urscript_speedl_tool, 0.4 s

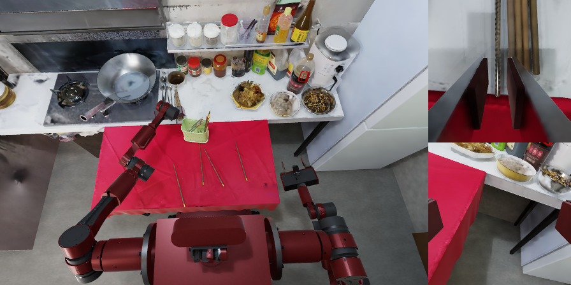R 386 1142 386, -4 40 92, 95 -28 17, 92. L -263 1239 716, 6 95 32, 98 -12 15, 15. Camera 1273, -2 92 40, 100 2 0

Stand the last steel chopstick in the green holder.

speedl(in_tool([0.000, 0.000, 0.000, 0.00, 0.00, 0.00]), a=5) # right
rq_move(1) # right
speedl(in_tool([-0.008, -0.008, 0.034, 0.01, 0.01, 0.03]), a=5) # left
rq_move(213) # left
